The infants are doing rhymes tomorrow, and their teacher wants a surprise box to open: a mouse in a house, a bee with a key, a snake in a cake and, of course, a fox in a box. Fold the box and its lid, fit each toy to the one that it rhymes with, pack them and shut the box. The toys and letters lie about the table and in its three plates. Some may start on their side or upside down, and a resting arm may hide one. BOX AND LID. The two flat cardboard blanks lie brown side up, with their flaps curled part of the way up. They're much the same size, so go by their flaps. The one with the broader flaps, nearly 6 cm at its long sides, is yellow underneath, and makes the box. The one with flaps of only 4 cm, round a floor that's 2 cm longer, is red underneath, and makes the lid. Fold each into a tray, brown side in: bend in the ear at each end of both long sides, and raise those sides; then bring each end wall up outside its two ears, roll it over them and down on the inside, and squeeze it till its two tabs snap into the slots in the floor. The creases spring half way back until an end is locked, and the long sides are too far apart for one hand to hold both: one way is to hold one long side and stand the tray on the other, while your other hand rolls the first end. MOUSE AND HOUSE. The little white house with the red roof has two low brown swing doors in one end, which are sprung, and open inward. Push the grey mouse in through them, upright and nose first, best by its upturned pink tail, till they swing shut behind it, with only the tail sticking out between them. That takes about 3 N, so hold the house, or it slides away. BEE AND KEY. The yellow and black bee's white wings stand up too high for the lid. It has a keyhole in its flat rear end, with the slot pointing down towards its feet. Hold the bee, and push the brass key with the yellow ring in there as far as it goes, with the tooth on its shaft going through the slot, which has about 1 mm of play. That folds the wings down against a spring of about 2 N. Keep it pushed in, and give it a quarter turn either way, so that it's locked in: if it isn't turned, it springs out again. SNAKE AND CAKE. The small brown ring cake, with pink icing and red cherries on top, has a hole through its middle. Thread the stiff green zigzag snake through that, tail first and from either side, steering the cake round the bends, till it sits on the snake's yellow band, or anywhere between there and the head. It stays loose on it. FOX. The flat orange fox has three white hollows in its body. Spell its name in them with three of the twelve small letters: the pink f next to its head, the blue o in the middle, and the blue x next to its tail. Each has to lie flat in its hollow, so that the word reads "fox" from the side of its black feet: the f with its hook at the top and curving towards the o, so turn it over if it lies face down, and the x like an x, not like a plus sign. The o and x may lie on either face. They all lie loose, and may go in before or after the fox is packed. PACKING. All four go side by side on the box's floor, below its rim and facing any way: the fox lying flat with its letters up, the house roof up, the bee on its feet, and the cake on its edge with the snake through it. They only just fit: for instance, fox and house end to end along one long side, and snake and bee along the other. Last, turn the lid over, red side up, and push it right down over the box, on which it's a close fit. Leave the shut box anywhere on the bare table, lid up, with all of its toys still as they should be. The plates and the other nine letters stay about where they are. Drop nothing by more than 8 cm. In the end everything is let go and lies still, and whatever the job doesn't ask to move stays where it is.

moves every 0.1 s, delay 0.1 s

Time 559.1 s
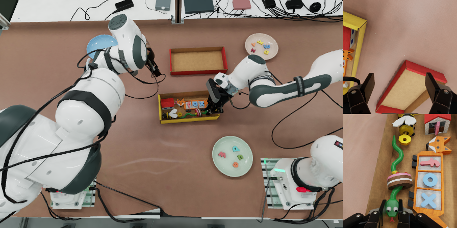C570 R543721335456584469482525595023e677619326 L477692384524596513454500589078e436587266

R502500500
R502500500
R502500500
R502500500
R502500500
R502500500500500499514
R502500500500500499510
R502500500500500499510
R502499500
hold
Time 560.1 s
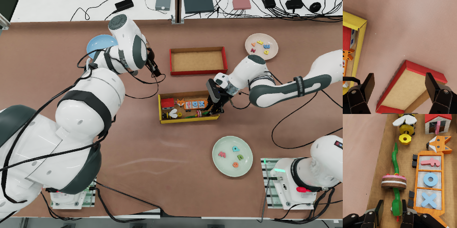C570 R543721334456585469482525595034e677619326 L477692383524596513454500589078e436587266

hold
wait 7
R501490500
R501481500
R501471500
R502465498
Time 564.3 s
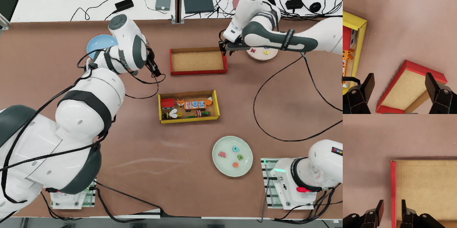C570 R576711419499600500400499498033e660622334 L477692383524596513454500589078e436587266

R501498500
R501498499
R502498499
R502498499
R502498499
R502498499
R502498499
R502498499
R502511500
R502522501
R502526501
R499529500
R496528499
R495526498
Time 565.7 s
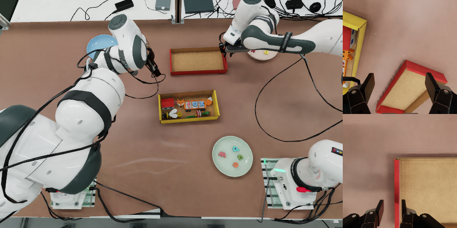C570 R578715420501600501400501498033e660622335 L477692383524596512454500589078e436587266

R494523498
R494520498e501521504
R495518499e501521504
R494517498
R493516498498501502500
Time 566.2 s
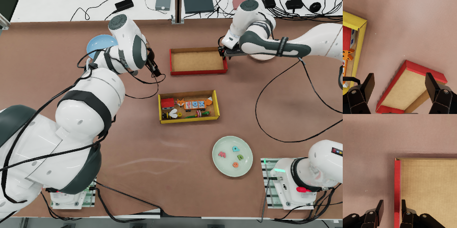C570 R579722420502600501400502496033e660626335 L477692383524596512454500589078e436587266

R493514498498502502500
R494511499498502502500
R494509500499502502500
R494507501499502502500
R494506501499502502500
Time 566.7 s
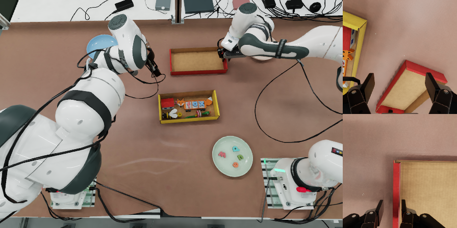C570 R578725420502600501400502496033e660628336 L477692383524596512454500589078e436587266

R494506501499502502500
R494506501499502502500
R494506501499502502500
R495504500
R496502500
hold
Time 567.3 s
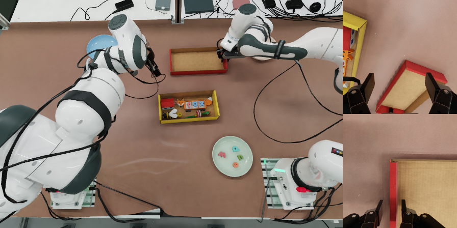C570 R577726420501600500400501497033e660630336 L477692383524596512454500589078e436587266

hold
R502498500
R502498499
R503499499
R503499499
R503499499
R502499499
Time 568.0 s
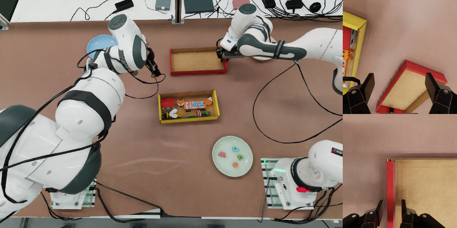C570 R576727420499600500400499498033e660631336 L477692383524596512454500589078e436587266

R502499499
R501499499
R501499499500500499466
R501498500500500499466
R501498500500500500469
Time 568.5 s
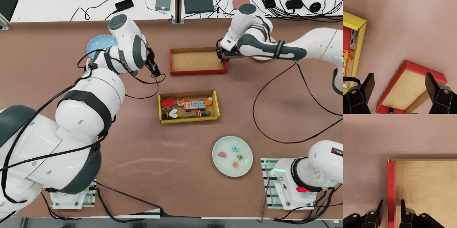C570 R577727420500600500400500498031e660631336 L477692383524596512454500589078e436587266

R501499500500500500486
R501499500500500500490
R501499500500500500490
R501499500500500500490
hold
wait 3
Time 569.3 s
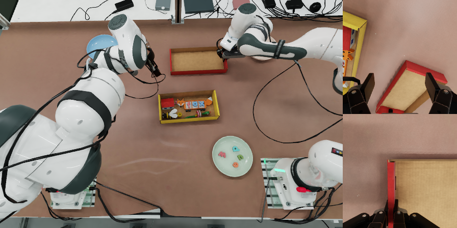C570 R577726420500600500400500498010e660630336 L477692383524596512454500589078e435586266

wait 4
R500484499 L500496497497492488500
R500467499 L500493494494484476500
R500452498 L498490489490477465500
R500441498 L495488484487475459500
R501439497 L492484476484476456500
R502441496 L490481469482477454500
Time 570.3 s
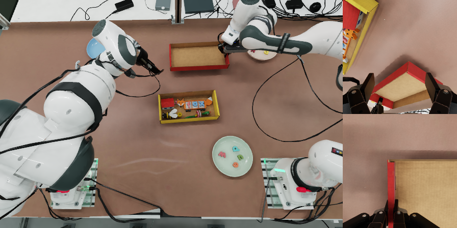C570 R577714421501600500400501498010e660625335 L476692384547587513438522576078e431582269

R496454474 L490478461478479454500
R489466451499498502490 L489476456477481453500
R485475432499497502490 L487475451475483454500
R484479421499498503490 L485475448474484454500
R485479417499498503490e537480478 L485475444473487455500
